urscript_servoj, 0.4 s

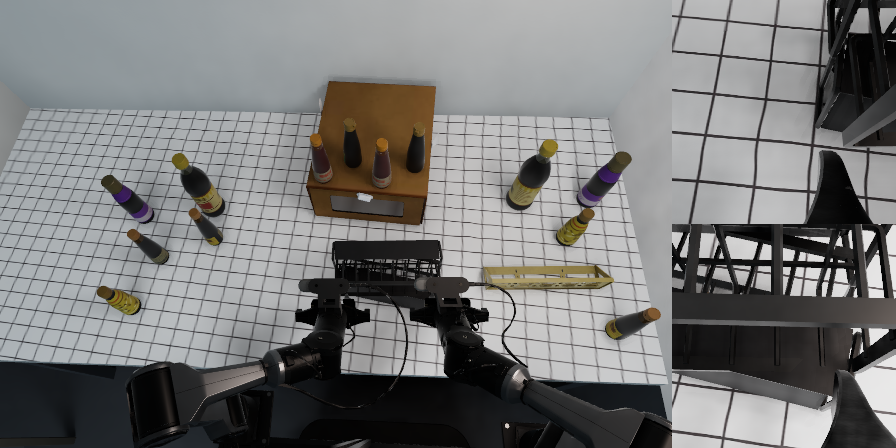R joints 58 78 -44 -49 42 86, 256 -107 141, 63 5 -77, 8 -100 0, 35. L joints -67 81 -45 47 52 -97, 236 114 140, 63 6 -77, 8 -100 0, 35. Camera -6 2 1029, 42 13 -90, 11 -99 -10
servoj([1.0142, 1.3674, -0.7606, -0.8472, 0.7335, 1.4934]) # right
rq_move(166) # right
servoj([-1.1741, 1.4070, -0.7812, 0.8290, 0.9106, -1.6936]) # left
rq_move(166) # left

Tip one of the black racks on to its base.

servoj([0.9716, 1.4111, -0.7587, -0.8815, 0.6794, 1.5007]) # right
rq_move(167) # right
servoj([-1.1746, 1.4078, -0.7818, 0.8302, 0.9166, -1.6947]) # left
rq_move(168) # left
